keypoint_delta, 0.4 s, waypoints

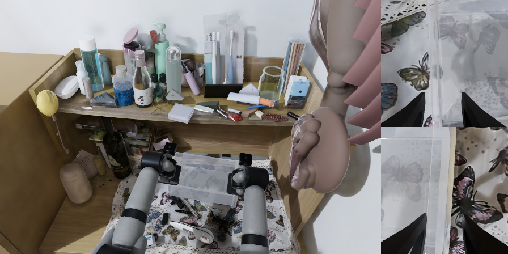R 188 747 533, -2 87 50, 99 10 -12, 36. L -57 746 575, 17 87 46, 97 -8 -22, 36. Camera 803, 1 65 76, 100 -2 0

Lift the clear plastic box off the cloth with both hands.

R500497501515501500486498503 L499499502485502503513500496
